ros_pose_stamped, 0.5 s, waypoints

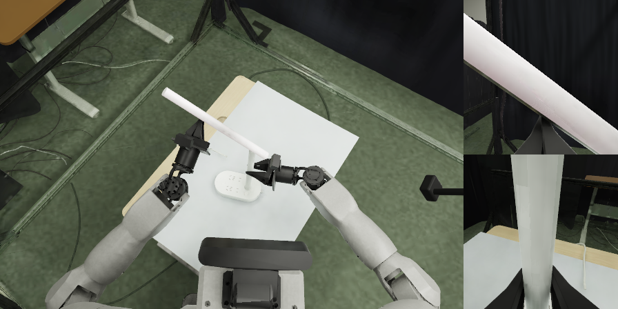R 529 -15 202, 17 98 -14, 99 -17 0, 22. L 569 130 460, 90 -32 30, -34 -94 -1, 0. Camera 27 35 1374, 43 1 -90, 4 -100 1
right_pose: {position: {x: 0.5289, y: -0.0148, z: 0.2022}, orientation: {x: -0.577, y: -0.486, z: -0.503, w: 0.421}}
right_gripper: {position: 0.0221}
left_pose: {position: {x: 0.5692, y: 0.1305, z: 0.4599}, orientation: {x: 0.584, y: -0.103, z: 0.794, w: 0.135}}
left_gripper: {position: 0.0000}

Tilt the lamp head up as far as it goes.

right_pose: {position: {x: 0.5285, y: -0.0157, z: 0.1964}, orientation: {x: -0.582, y: -0.488, z: -0.500, w: 0.416}}
right_gripper: {position: 0.0000}
left_pose: {position: {x: 0.5646, y: 0.1195, z: 0.4786}, orientation: {x: 0.579, y: -0.104, z: 0.797, w: 0.138}}
